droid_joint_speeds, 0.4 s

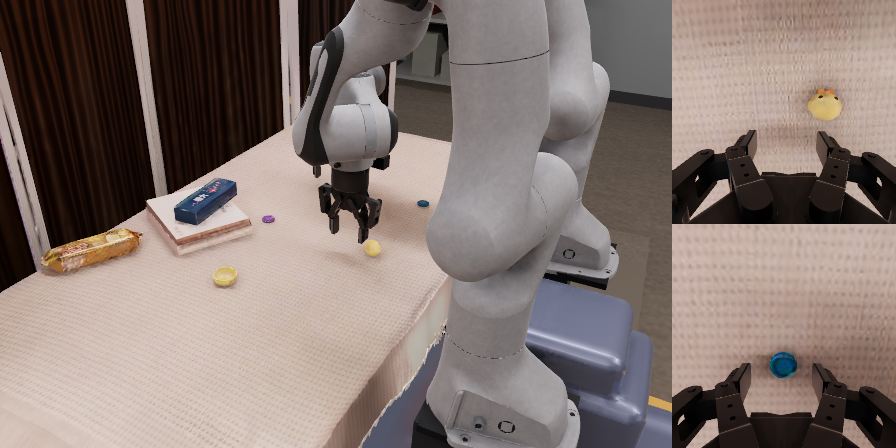R joints -2 24 -2 -128 2 152 39, 541 -291 40, 0 0 -100, -100 -1 0, 56. L joints -15 12 -22 -145 12 156 3, 358 -35 58, 0 0 -100, -100 10 0, 58. Camera -123 952 715, 40 -77 -50, -89 -46 1

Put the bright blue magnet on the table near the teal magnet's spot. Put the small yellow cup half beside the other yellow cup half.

[0.00, 0.06, 0.00, -0.01, 0.00, 0.07, 0.01, 0.34, -0.02, -0.13, -0.11, -0.08, -0.09, -0.04, -0.05, 0.32]
